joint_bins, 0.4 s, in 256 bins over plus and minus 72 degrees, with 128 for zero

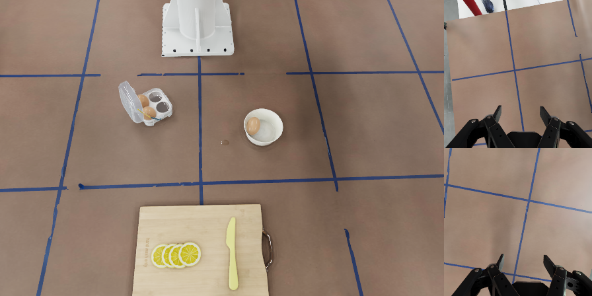R joints 84 -100 102 -89 133 -3, 419 -794 185, -5 -2 -100, 14 -99 2, 87. L joints -86 -85 -101 -96 -133 -1, 490 777 237, 9 3 -100, -19 -98 -5, 88. Camera 859 0 799, -42 7 -91, 6 100 5

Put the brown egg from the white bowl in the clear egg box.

128 128 128 128 128 128 254 149 125 118 127 134 87 194
